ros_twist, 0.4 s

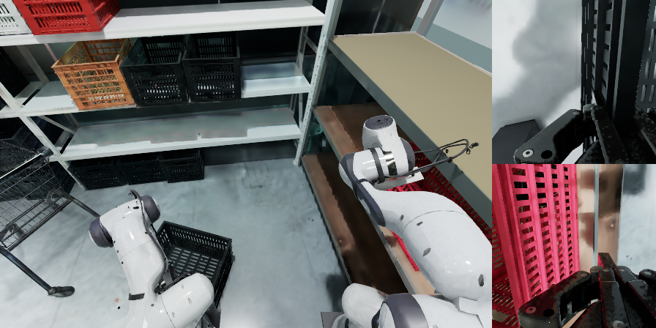R 415 -402 909, 5 -40 -92, -12 91 -40, 0. L 218 502 267, -4 0 -100, 97 -23 -4, 14. Camera -129 78 1607, 68 3 -73, 3 -100 -1

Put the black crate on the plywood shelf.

right_twist: {linear: {x: 0.000, y: 0.000, z: 0.000}, angular: {x: 0.00, y: 0.00, z: 0.00}}
right_gripper: {position: 0.000}
left_twist: {linear: {x: 0.040, y: -0.007, z: 0.094}, angular: {x: -0.02, y: -0.06, z: 0.01}}
left_gripper: {position: 0.000}
